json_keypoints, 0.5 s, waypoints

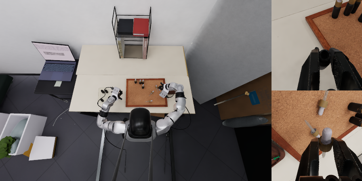R 347 -179 119, 24 40 -89, 35 82 46, 19. L 317 173 115, 74 -37 -56, -44 -90 2, 15. Camera -28 23 1045, 36 2 -93, 1 -100 -1
{"right": {"points": [318.5, -226.8, 225.9, 340.1, -195.2, 110.5, 353.7, -163.4, 128.3]}, "left": {"points": [228.2, 218.1, 182.3, 309.3, 157.8, 115.3, 324.6, 189.0, 114.6]}}

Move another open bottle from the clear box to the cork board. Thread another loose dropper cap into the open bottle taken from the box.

{"right": {"points": [312.9, -231.8, 239.4, 336.8, -170.7, 138.4, 346.6, -158.0, 150.4]}, "left": {"points": [231.2, 166.6, 157.6, 296.1, 90.9, 90.0, 309.8, 105.5, 89.9]}}
